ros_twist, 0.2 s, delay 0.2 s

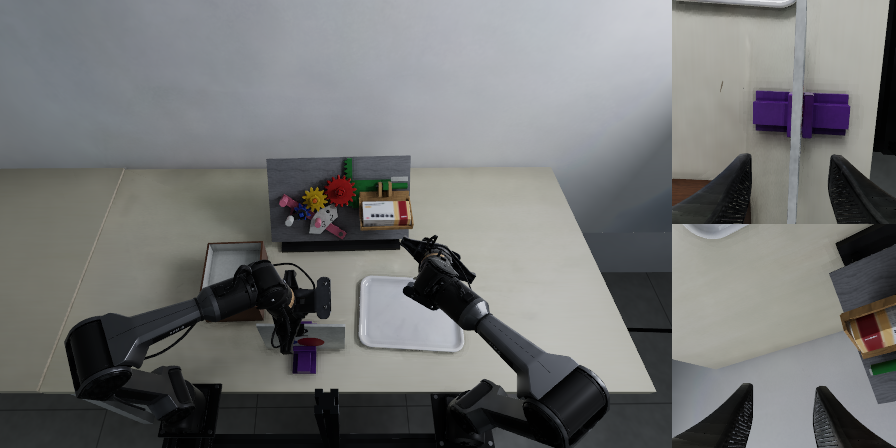R 307 -239 230, 69 -21 -70, 44 88 17, 37. L 151 60 193, 11 -17 -98, -99 -5 -10, 47. Camera -168 -41 1030, 56 3 -83, 4 -100 -1

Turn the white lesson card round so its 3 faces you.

right_twist: {linear: {x: 0.000, y: 0.000, z: 0.000}, angular: {x: 0.00, y: 0.00, z: 0.00}}
right_gripper: {position: 0.038}
left_twist: {linear: {x: 0.002, y: -0.005, z: -0.131}, angular: {x: 0.37, y: 0.25, z: -0.02}}
left_gripper: {position: 0.047}
